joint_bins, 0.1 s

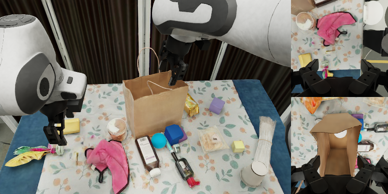R joints 17 5 -1 -111 15 114 35, 537 -42 294, -8 23 -97, -94 -34 0, 75. L joints 0 -40 1 -154 0 112 45, 325 253 290, -3 0 -100, -100 -1 3, 85. Camera -9 29 818, 65 0 -76, 0 -100 0

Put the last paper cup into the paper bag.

128 128 128 128 128 128 128 226 128 128 128 128 128 128 128 255
